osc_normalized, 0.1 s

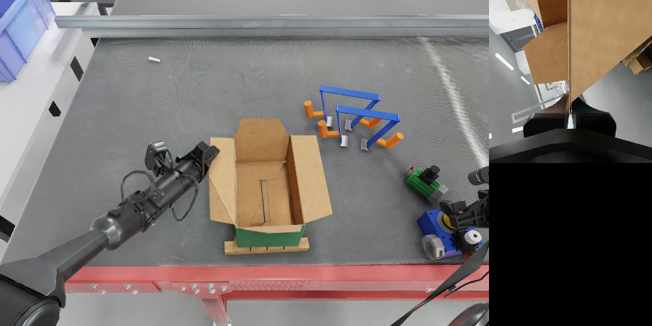R 256 -488 169, 65 -1 -76, -13 98 -13, 64. L 442 22 161, 75 -62 -24, 1 37 -93, 3. Camera 0 -9 746, 57 -5 -82, -10 -99 -1

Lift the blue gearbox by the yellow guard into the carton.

[-0.018, -0.054, -0.058, 0.021, -0.003, -0.030, -0.57, 0.000, 0.000, 0.000, 0.000, 0.000, 0.000, 1.00]
